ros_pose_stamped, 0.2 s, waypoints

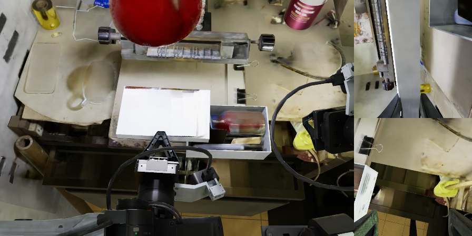R 210 -276 231, 55 10 -83, 18 -98 0, 66. L 169 22 224, 97 -6 -25, -25 3 -97, 18. Camera 3 1 705, 40 -1 -91, -1 -100 1
right_pose: {position: {x: 0.2097, y: -0.2765, z: 0.2311}, orientation: {x: -0.952, y: -0.084, z: -0.293, w: 0.025}}
right_gripper: {position: 0.0665}
left_pose: {position: {x: 0.1690, y: 0.0221, z: 0.2244}, orientation: {x: -0.539, y: 0.579, z: -0.442, w: 0.423}}
left_gripper: {position: 0.0185}

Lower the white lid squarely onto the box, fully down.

right_pose: {position: {x: 0.2098, y: -0.2767, z: 0.2311}, orientation: {x: -0.950, y: -0.085, z: -0.298, w: 0.026}}
right_gripper: {position: 0.0669}
left_pose: {position: {x: 0.1658, y: -0.0424, z: 0.2274}, orientation: {x: -0.524, y: 0.576, z: -0.455, w: 0.432}}
left_gripper: {position: 0.0059}
